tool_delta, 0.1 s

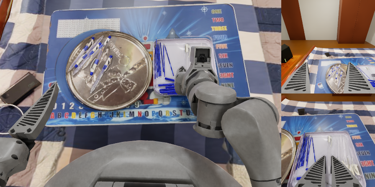R 131 707 300, 2 82 57, 100 0 -3, 16. L -238 444 153, 4 36 93, 100 -1 -4, 119. Camera 729, -2 95 30, 100 2 0

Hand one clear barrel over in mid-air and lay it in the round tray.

R502501502500500500484 L500500500500500500499
